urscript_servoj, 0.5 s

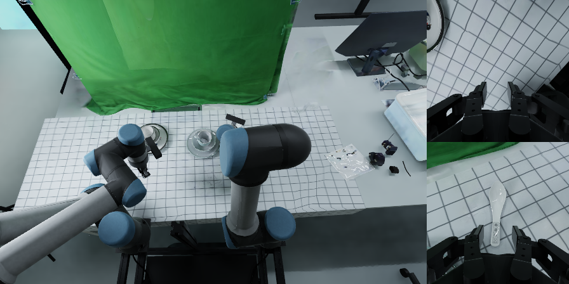R joints -174 -70 138 -188 -107 28, 484 -183 61, 51 -24 -83, -44 -90 -1, 42. L joints -229 -126 139 -95 -88 8, 237 241 172, -7 13 -99, -84 -54 -1, 31. Camera -118 -45 1088, 47 -2 -88, -3 -100 1
servoj([-3.0375, -1.2282, 2.4149, -3.2780, -1.8686, 0.4838]) # right
rq_move(129) # right
servoj([-3.9977, -2.2016, 2.4179, -1.6498, -1.5372, 0.1413]) # left
rq_move(161) # left

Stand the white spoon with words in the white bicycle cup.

servoj([-3.0391, -1.1139, 2.3764, -3.3423, -1.8800, 0.4961]) # right
rq_move(130) # right
rq_move(160) # left
